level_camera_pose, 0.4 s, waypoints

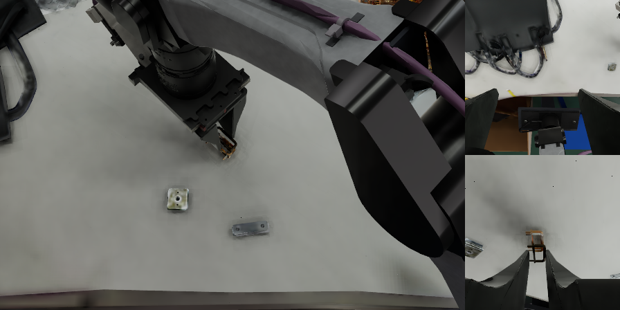R -29 673 275, 1 100 -1, 72 0 70, 17. L -307 396 270, 0 90 44, 100 -1 2, 87. Camera 703, -2 94 35, 100 2 0
R493668319501600499572500570017 L423599317500590544600499502087

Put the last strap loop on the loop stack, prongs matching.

R492668319501600499571500570000
